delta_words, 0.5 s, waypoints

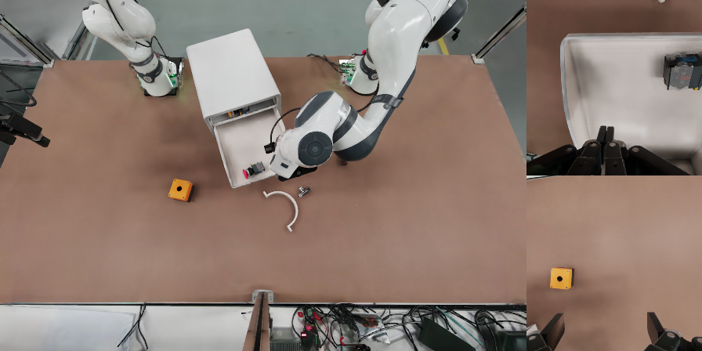R -584 476 259, 1 100 -7, -100 2 9, 85. L 40 695 367, -15 87 47, -95 1 -32, 0. Camera 938, -2 94 33, 100 2 0

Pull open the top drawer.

R right 0 L left 36 up 28 away 94 tipaway 19 ccw 1 tipleft 7 open 1
